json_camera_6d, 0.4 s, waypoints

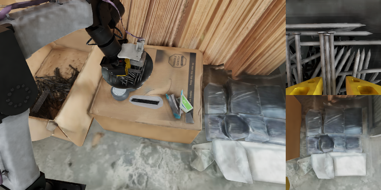R 394 -35 267, 10 2 99, 99 7 -10, 94. L -58 -89 590, 36 51 78, -25 86 -44, 23. Camera 735, -6 -47 -88
{"right": {"position": [0.394, -0.035, 0.267], "rotation": [0.070, -0.998, 0.010, 0.993, 0.068, -0.101], "gripper": 0.094}, "left": {"position": [-0.058, -0.089, 0.590], "rotation": [0.899, 0.033, -0.436, -0.247, 0.862, -0.443], "gripper": 0.023}}

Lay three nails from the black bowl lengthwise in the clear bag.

{"right": {"position": [0.393, -0.035, 0.267], "rotation": [0.070, -0.998, 0.010, 0.993, 0.068, -0.101], "gripper": 0.094}, "left": {"position": [-0.059, -0.084, 0.593], "rotation": [0.903, 0.033, -0.428, -0.248, 0.855, -0.456], "gripper": 0.000}}
